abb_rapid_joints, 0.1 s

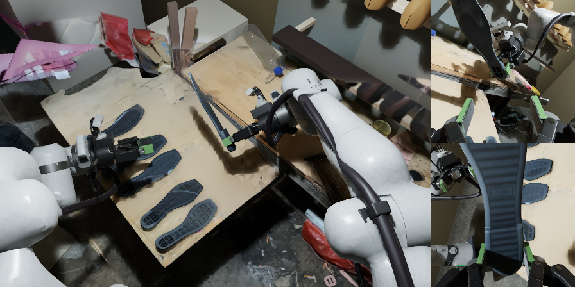R joints 17 34 -4 -95 66 103 -65, 575 62 205, -29 83 -48, 61 -23 -76, 47. L joints 51 21 -23 -131 -78 92 109, 521 284 243, 34 -94 1, -69 -25 67, 74. Camera -4 43 1206, 49 5 -87, 10 -99 0
T_ROB_R: MoveAbsJ [17.1,33.6,-3.6,-95.0,65.9,102.9,-64.9], vmax, fine, tool0;
T_ROB_R: g_MoveTo 47.3;
T_ROB_L: MoveAbsJ [50.7,20.6,-22.9,-131.2,-78.3,92.1,109.0], vmax, fine, tool0;
T_ROB_L: g_MoveTo 74.1;

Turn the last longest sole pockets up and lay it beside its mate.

T_ROB_R: MoveAbsJ [15.1,34.1,0.4,-98.7,74.6,100.5,-70.3], vmax, fine, tool0;
T_ROB_R: g_MoveTo 7.9;
T_ROB_L: MoveAbsJ [50.3,20.3,-23.3,-131.3,-79.0,92.7,99.6], vmax, fine, tool0;
T_ROB_L: g_MoveTo 74.3;
